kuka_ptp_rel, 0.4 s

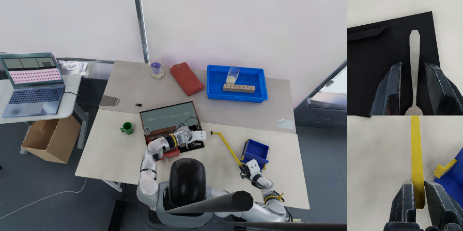R joints 48 -87 0 1 67 -25 31, 196 -295 51, 69 42 -60, 52 -85 0, 12. L joints -79 14 -70 31 -31 52 -45, 313 -56 16, 5 -38 -92, -99 -11 -1, 24. Camera -101 41 1093, 48 2 -88, 7 -100 1

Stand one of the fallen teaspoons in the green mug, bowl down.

R: GRIP(0.0)
L: PTP_REL {A1 0.02, A2 0.34, A3 0.28, A4 -0.88, A5 -0.17, A6 0.21, A7 1.13}
L: GRIP(0.0)
